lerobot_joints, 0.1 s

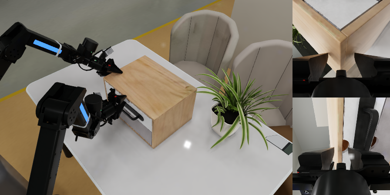R joints 32 135 61 63 24 -87, 498 -21 202, 96 15 -23, -23 -1 -97, 32. L joints -3 140 94 7 34 -36, 596 142 194, 62 -57 -54, 1 69 -72, 57. Camera 58 -623 956, 49 51 -71, 72 -69 -1
{"right_j1.pos": 31.9, "right_j2.pos": 135.0, "right_j3.pos": 60.5, "right_j4.pos": 63.1, "right_j5.pos": 24.4, "right_j6.pos": -86.6, "right_grip.pos": 38, "left_j1.pos": -3.2, "left_j2.pos": 139.6, "left_j3.pos": 94.4, "left_j4.pos": 6.9, "left_j5.pos": 34.3, "left_j6.pos": -36.0, "left_grip.pos": 68}

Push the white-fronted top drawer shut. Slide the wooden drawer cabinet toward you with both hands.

{"right_j1.pos": 31.4, "right_j2.pos": 135.6, "right_j3.pos": 62.4, "right_j4.pos": 62.3, "right_j5.pos": 23.9, "right_j6.pos": -87.2, "right_grip.pos": 33, "left_j1.pos": -3.5, "left_j2.pos": 140.2, "left_j3.pos": 94.3, "left_j4.pos": 6.6, "left_j5.pos": 33.1, "left_j6.pos": -35.9, "left_grip.pos": 60}
